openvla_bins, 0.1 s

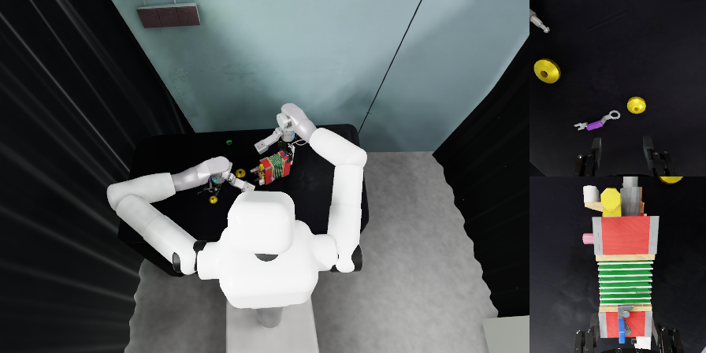R 93 -100 1332, 0 48 88, -48 -77 42, 60. L -204 44 1267, -17 29 94, -31 89 -33, 53. Camera 1278, 0 -48 -88

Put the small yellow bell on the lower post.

128 128 128 128 128 128 69 126 132 130 116 123 130 189
